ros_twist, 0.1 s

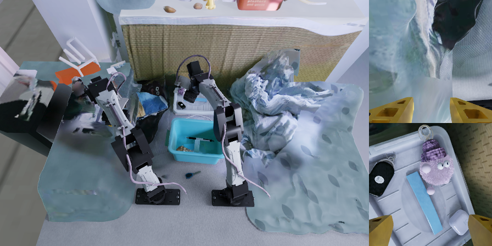R 525 25 122, 46 17 -87, 85 -39 37, 69. L 254 332 219, 1 0 -100, -10 -100 0, 32. Camera -188 47 994, 51 1 -86, 2 -100 0

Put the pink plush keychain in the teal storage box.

right_twist: {linear: {x: 0.030, y: 0.011, z: -0.011}, angular: {x: 0.08, y: 0.00, z: -0.03}}
right_gripper: {position: 0.069}
left_twist: {linear: {x: 0.000, y: 0.000, z: 0.000}, angular: {x: 0.00, y: 0.00, z: 0.00}}
left_gripper: {position: 0.033}
